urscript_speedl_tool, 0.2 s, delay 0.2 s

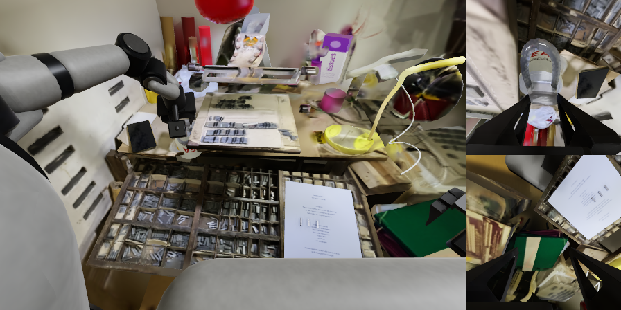R 425 400 157, 1 100 0, -49 0 87, 89. L -156 394 517, -3 96 29, -98 3 -17, 46. Base. Camera 522, 0 72 69, 100 0 0

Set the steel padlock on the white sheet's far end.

speedl(in_tool([0.000, 0.000, 0.000, 0.00, 0.00, 0.00]), a=5) # right
rq_move(2) # right
speedl(in_tool([0.035, 0.103, -0.039, -0.08, 0.09, -0.03]), a=5) # left
rq_move(255) # left
set_base([0.000, 0.000, -0.01])
